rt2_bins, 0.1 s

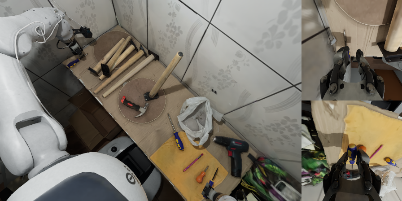R 283 -314 59, -1 4 -100, -22 97 4, 27. L 276 699 87, 0 5 -100, 2 -100 -5, 19. Camera 232 30 840, 20 21 -96, 73 -69 0

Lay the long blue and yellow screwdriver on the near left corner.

0 126 142 137 136 129 128 255 125 108 137 120 127 130 213
